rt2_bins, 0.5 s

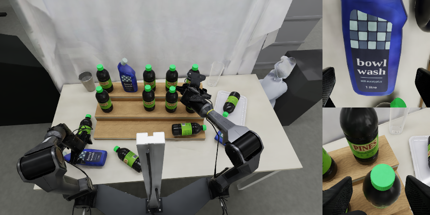R 402 -224 274, 68 -29 -67, -40 -91 -2, 64. L 188 331 90, -4 -16 -99, 98 -18 -1, 96. Camera -159 -22 976, 56 -4 -83, -6 -100 0

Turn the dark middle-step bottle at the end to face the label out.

0 133 124 122 128 129 128 95 128 128 128 128 128 128 7
